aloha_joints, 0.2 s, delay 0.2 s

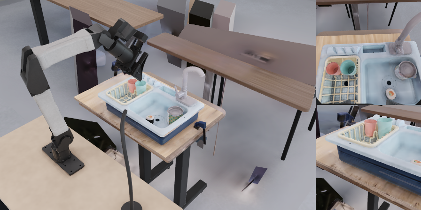R joints -14 80 88 -56 -8 -9, 332 -68 227, 68 -3 -74, -5 -100 0, 63. Camera -373 -860 881, 58 55 -60, 69 -73 0
[-0.253, 1.400, 1.541, -0.982, -0.139, -0.153, 0.85]

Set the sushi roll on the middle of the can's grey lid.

[-0.409, 1.498, 1.435, -0.922, -0.233, -0.327, 0.77]
